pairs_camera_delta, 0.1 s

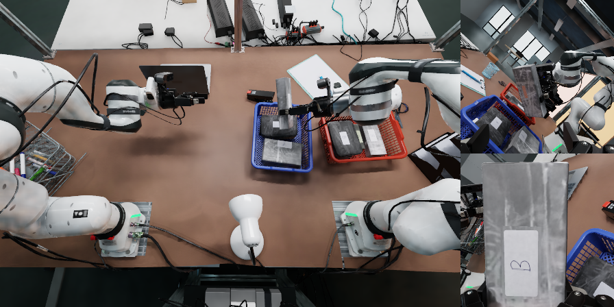R 211 -167 781, -86 1 52, 50 -26 83, 78. L -92 -212 755, 100 0 -2, -1 44 -90, 88. Camera 933, -2 -32 -95

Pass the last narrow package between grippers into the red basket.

R: position x=+42 y=+4 z=-11 rotation rx=-1.0 ry=+5.2 rz=-1.5 grip=-40 | L: rotation rx=+0.0 ry=+0.0 rz=+0.1 grip=+1
